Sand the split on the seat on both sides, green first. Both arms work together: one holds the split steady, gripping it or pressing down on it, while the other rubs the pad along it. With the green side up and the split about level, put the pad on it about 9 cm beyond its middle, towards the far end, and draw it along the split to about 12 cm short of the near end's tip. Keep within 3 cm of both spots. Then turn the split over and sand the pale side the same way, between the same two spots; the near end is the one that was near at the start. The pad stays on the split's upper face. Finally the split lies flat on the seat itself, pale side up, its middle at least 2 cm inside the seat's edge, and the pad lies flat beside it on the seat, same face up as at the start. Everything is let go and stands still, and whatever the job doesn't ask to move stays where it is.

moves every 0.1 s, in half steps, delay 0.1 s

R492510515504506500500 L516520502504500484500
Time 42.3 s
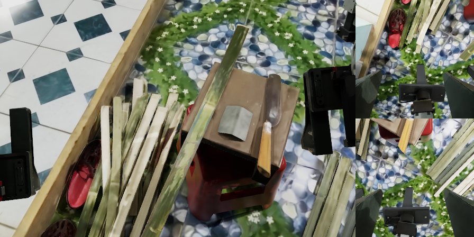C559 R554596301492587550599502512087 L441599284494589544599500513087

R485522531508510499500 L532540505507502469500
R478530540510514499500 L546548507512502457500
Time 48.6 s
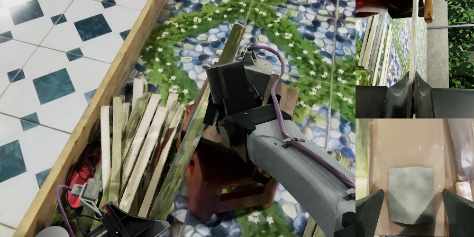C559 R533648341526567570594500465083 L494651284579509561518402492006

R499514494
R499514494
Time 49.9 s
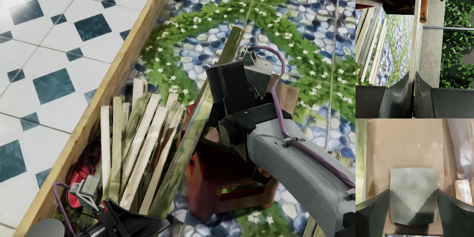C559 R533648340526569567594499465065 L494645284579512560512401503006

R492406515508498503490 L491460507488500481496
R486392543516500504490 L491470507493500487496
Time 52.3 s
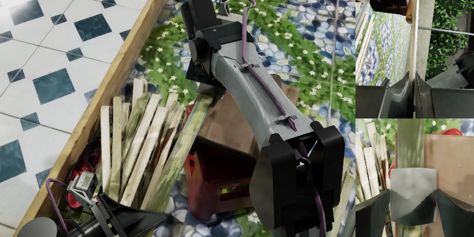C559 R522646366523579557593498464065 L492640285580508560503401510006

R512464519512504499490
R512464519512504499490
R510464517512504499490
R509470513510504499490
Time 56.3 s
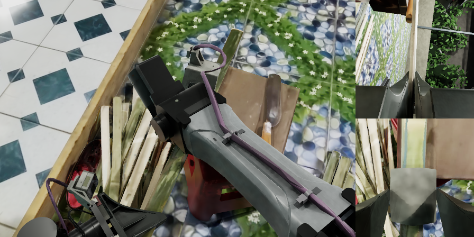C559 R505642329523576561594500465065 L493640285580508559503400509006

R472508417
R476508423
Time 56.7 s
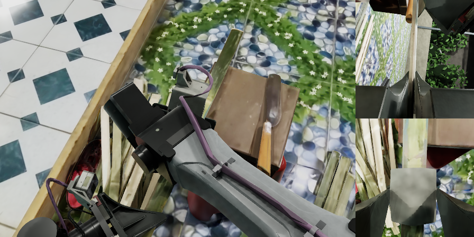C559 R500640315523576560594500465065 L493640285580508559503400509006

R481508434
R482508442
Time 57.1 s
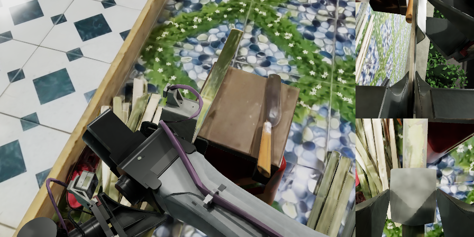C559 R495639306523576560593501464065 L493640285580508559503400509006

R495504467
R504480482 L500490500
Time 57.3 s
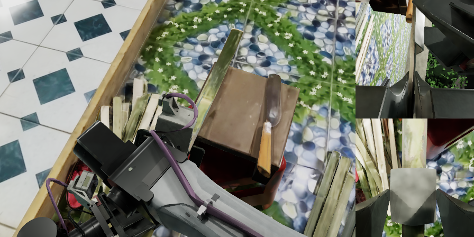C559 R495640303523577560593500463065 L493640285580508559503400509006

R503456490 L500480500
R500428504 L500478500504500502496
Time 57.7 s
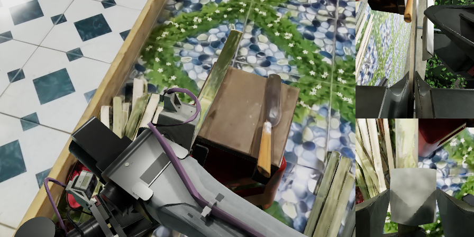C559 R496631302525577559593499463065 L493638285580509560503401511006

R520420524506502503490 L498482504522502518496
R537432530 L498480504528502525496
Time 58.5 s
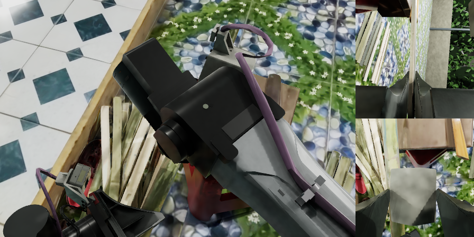C559 R513611312526574563590505457065 L492634284577519561526403498006

R559540532487488493490 L501482508536506540496
R555546534487488493490 L499486508536506542496
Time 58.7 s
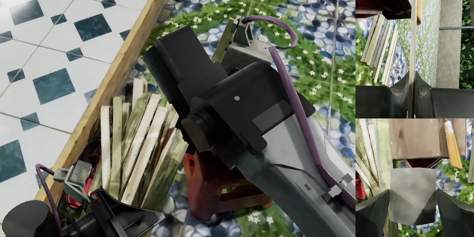C559 R518612316526573563590505456065 L492634284576522562532405494006

R548546539489486493490 L499488508536506544496
R539544534488486495490 L499490508532506540496
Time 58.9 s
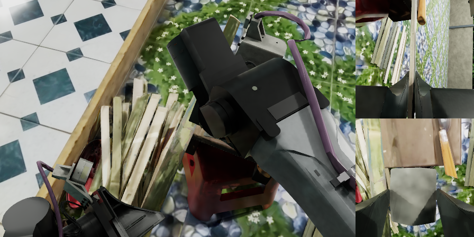C559 R523614320527574562590504456065 L492634284574526562541409490006

R534544540488488495490 L499490512534506544496
R531550549488488495490 L499492512533506548496
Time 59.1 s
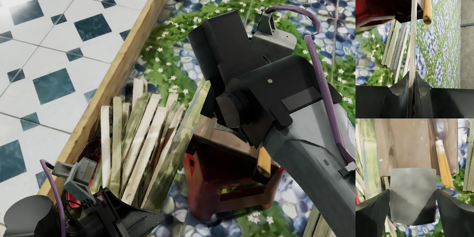C559 R527614324526573563590504457065 L492634284572530563549414485006

R518552540486490495490 L499490510528504539496
R516560544484488494490 L497490512530504541496
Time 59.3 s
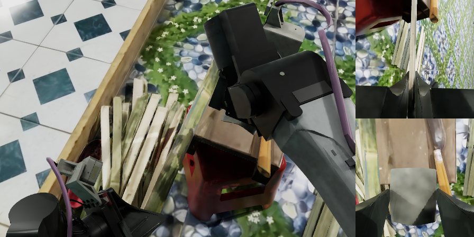C559 R531615328527573563590504457065 L492635284569535563557420481006

R515554554486488497490 L495492512529504545496
R518546558490490499490 L495492512531504551496
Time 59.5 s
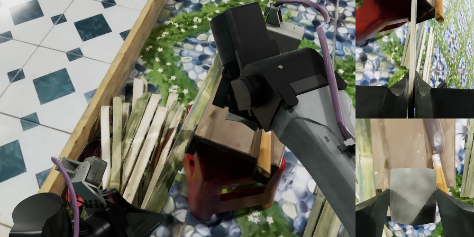C559 R534619332527574561591502458065 L492636284565540565566429477006

R513536554492492499490 L493490513532504556496
R502524540494490499490 L490490515532504556496
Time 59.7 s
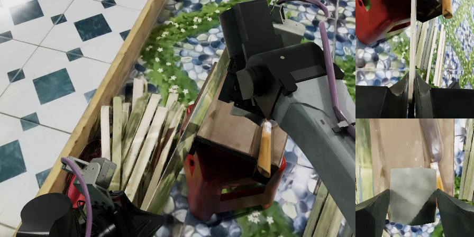C559 R536621335527575560591501458065 L492637283562543566573437474006

R495518532496490502490 L488490517532502556496
R493518525496492502490 L488490517530502555496
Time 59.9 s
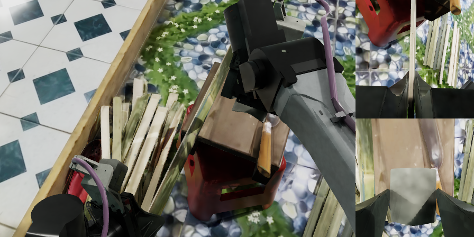C559 R537622338527575560591500459065 L492637283555548568581452468006

R492518523496494502490 L486488517530500557496
R492520523496494502490 L484486516530500557496
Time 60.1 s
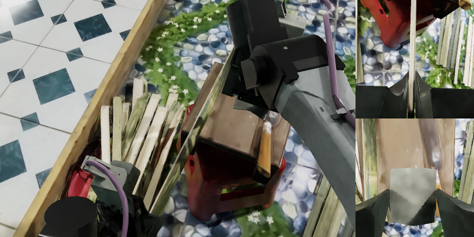C559 R537622339527575560591501459065 L492638283551551569585461465006

R494520521496494502490 L482486516528500557496
R494520519496494500490 L480488516528498555496
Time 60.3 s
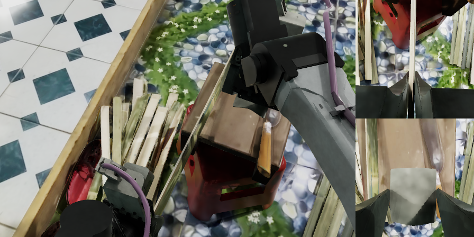C559 R538622340526575560591501459065 L492638284544554572590479461006

R492518519496494500490 L480488516528498555496
R492518517496494500490 L480488514528498555496
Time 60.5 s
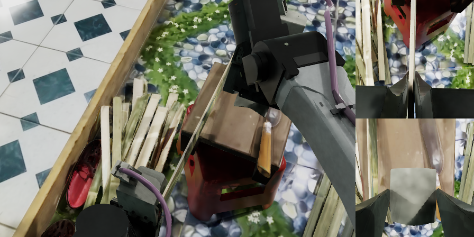C559 R538622340526575560591501459065 L492638284538555575591493458006

R492518517496494502490 L478488514528496555496
R494520517496494502490 L478490514528496555496
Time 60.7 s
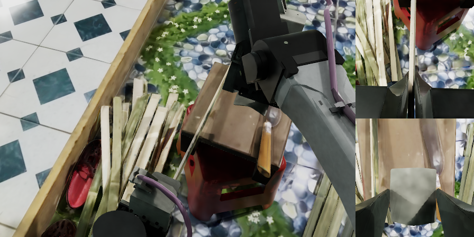C559 R538621341526575560591501459065 L492638284534555577590504457006

R494520517496494502490 L478490514528494555496
R492522519496494502490 L477498512526494557496
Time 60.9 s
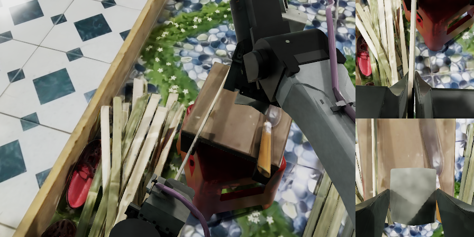C559 R538621341526575560591501459065 L492637285527551582588522457006

R492520519496494502490 L475506509522494559496
R492520521496496500490 L471512507522492561496
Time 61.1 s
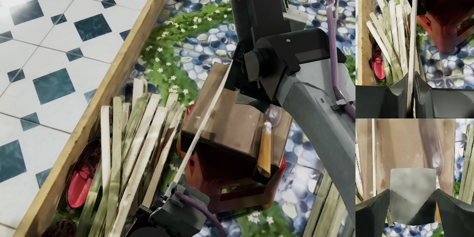C559 R539621341526575560591501459065 L492636286522549584585532459006

R494520523496496500490 L470518503520492560496
R493520525496496500490 L470520499520492562496
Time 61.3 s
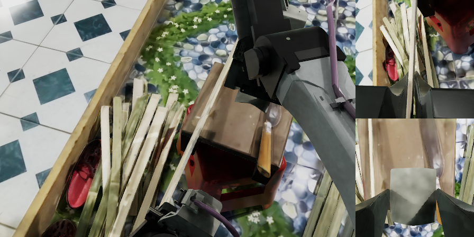C559 R538621342526575561591501459065 L492635287517546587580545461006

R493518525494496499490 L470518499520492562496
R489514529494494499490 L470516499520494562496
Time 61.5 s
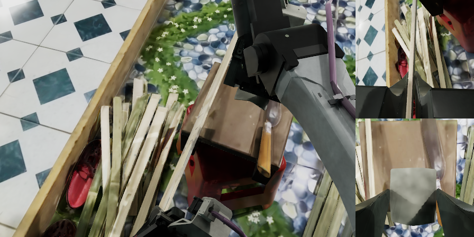C559 R538621344526575561591501459065 L492636287511542590573558464006

R485510531494494499490 L468514497519494564496
R480512534494494499490 L468514495519494564496
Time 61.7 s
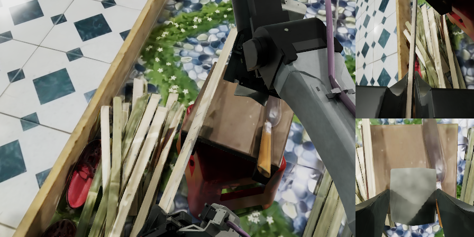C559 R538620346526575561591501459065 L492636287506537593566569468006

R476512536494496501490 L471514493519494566496
R468516541494496501490 L471516493517492566496
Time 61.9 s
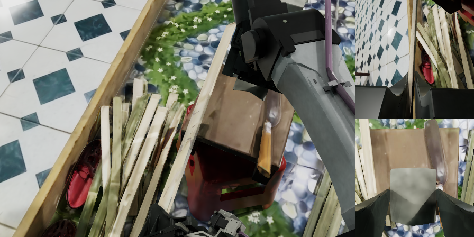C559 R538618349526575561591501459065 L491636288501529596554580475006

R461518544494496501490 L471520491517492568496
R457524550496496502490 L471524491515492570496
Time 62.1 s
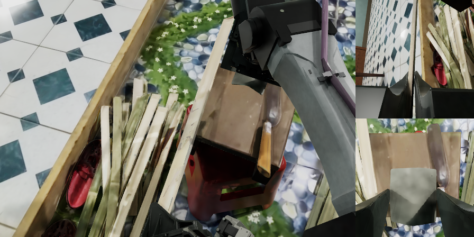C559 R537617352526575561591501459065 L491636289498522598545587481006

R448530551 L471528489512494574496
R446540551 L473530487507494573496
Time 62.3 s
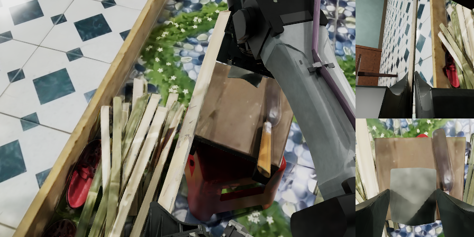C559 R534617356525575561592501460065 L491636289494514599535593489006

R449546549 L475530485503496571496
R458548540 L479526488500496562496
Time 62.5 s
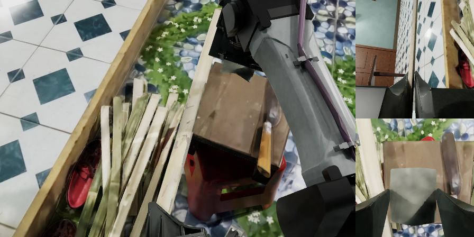C559 R531618359525575561592502461065 L490637289492511599525596491006

R464548533 L483522488495498552496
R471546525 L487520489494498540496
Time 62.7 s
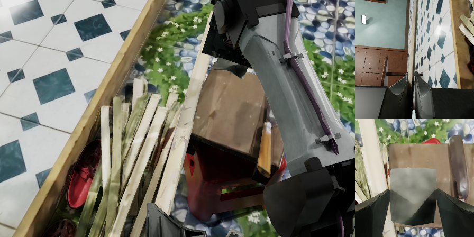C559 R528621362524575561592502461065 L489639289490508599510599493006

R476546522 L491516489495500528496
R478546516494500497490 L491516491496500522496
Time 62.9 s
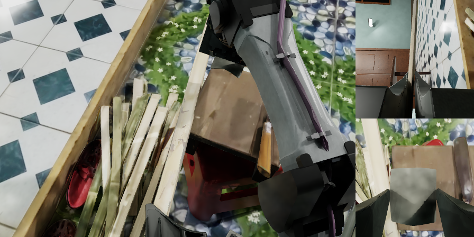C559 R528621364524575561592502461065 L489639288489508599506600493006

R478546516494498497490 L491518491496500518496
R478546516494498497490 L493518491496500516496
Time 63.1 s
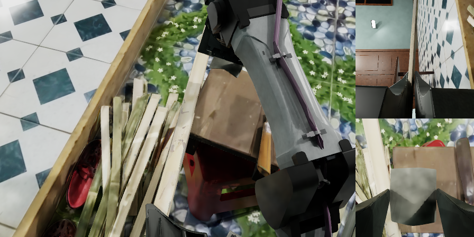C559 R527623365525575561592502460065 L489639288489507599502600493006

R476546514494498497490 L493518491494500516496
R476546514494498497490 L491518491494500516496
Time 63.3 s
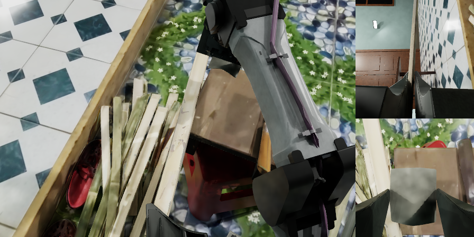C559 R527624366525575561592502461065 L489639289489507599500600493006

R479542508494498497490 L491516491497500512496
R483538506494498497490 L491516491497500510496
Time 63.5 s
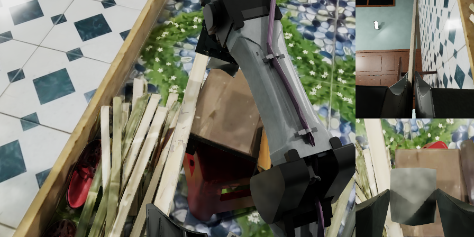C559 R526625366525575561592502461065 L489639288489507599499600493006

R483534504494500499490 L493516491495500510496
R485534505494500499490 L493516491495500510496
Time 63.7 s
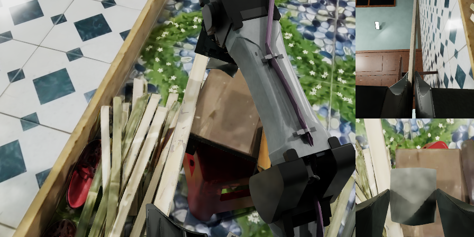C559 R526625366525575561592502461065 L488639288489507599498600493006

R483534504 L495512493497500506496
R485536505494498497490 L496508496
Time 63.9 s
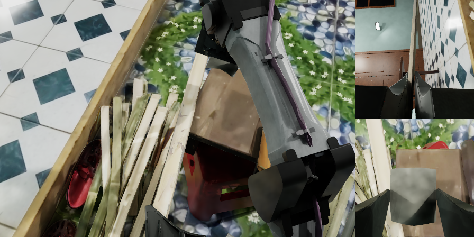C559 R526625367525575561592502460065 L488640288489508599495600491006

R486532503 L498504498
R492520501
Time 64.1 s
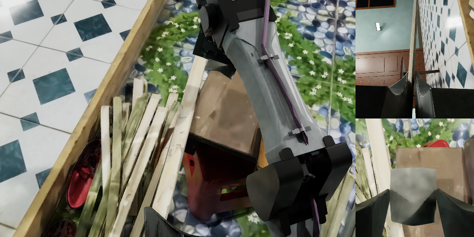C559 R524627367525576560592501461065 L487641287489508599494599491006

R498514500
R502514498
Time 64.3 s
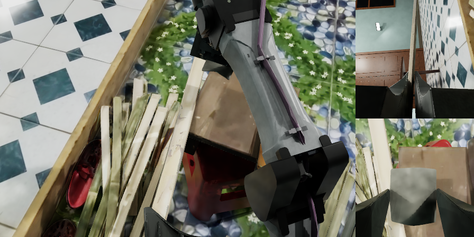C559 R524628367525576561592501461065 L487641287489508599494599491006

R502510498
R502504500
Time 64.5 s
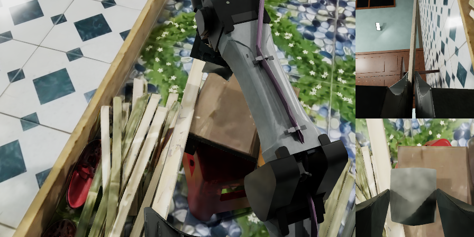C559 R524629367525576560592500461065 L487641287489508599495599491006

hold
hold
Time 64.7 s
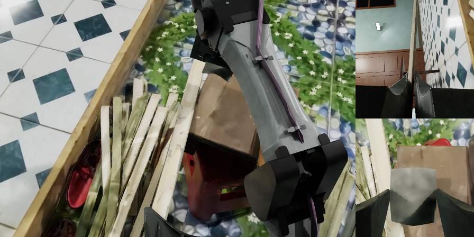C559 R524629367525576560592500461065 L487641287489508599495599491006

R500500502 L500492500
R500500502500496500490 L500484500504500498496
R498498504 L502478500508500497496
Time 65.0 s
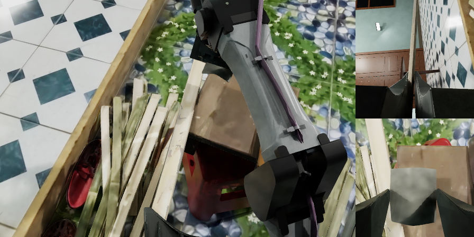C559 R524630367525576559592500461065 L487641287489508599494599491006

R498494504500492500490 L502472500509500495496
R498494502500490500490 L508484497504506502496
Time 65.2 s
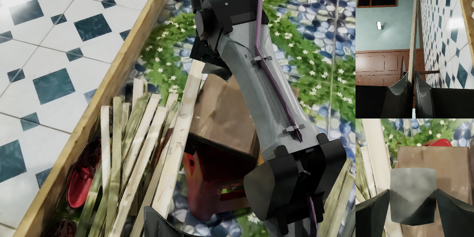C559 R524630367525576560592500461065 L488639287489505599497600494006

R496494504500490502490 L517488496502512502496
R494496501500488502490 L523488496502516498496
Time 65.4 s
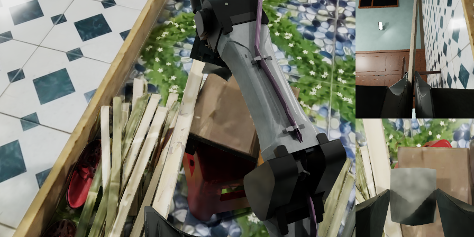C559 R524630368525576560593499463065 L488639287490505599494600494006

R494496499500488502490 L526490497500520496496
R496494496498490502490 L522490500501516494496
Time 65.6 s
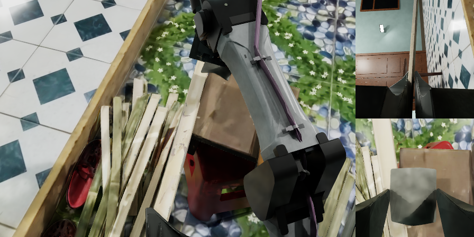C559 R523631368524576560593499464065 L489638286492505600494600495006

R497478494500492502490 L518498502498514496496
R496472496504494504490 L514504501496510496496
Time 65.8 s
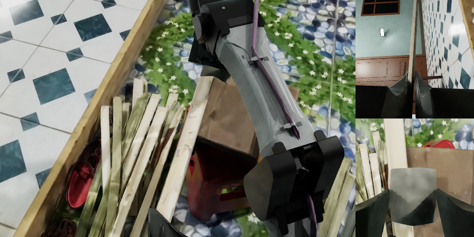C559 R523633368523577559594498465065 L490638286495505600494600494006

R496470500506494505490 L512504501496508496496
R496474498504496504490 L510506501497506494496
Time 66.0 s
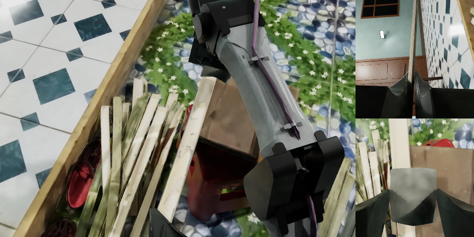C559 R523632368522577560594499467065 L490639286496507600493600493006

R501476494 L510510501496506496496
R502476496 L510512503496506496496
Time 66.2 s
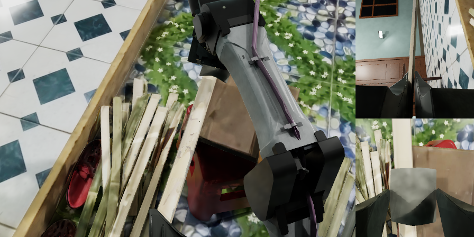C559 R522633368521578559595499468065 L490639286496507600494600493006

R502474502506500503490 L510510503496506498496
R504478500 L510508503496506498496
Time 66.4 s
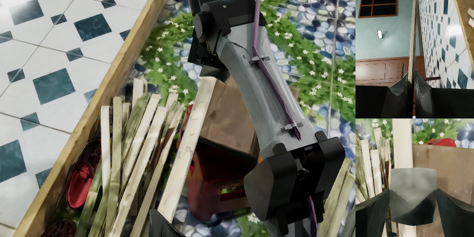C559 R522632368521578559595499468065 L490640286496507600495600492006

R504484500 L510508503496506500496
R504492500 L510504503498506500496
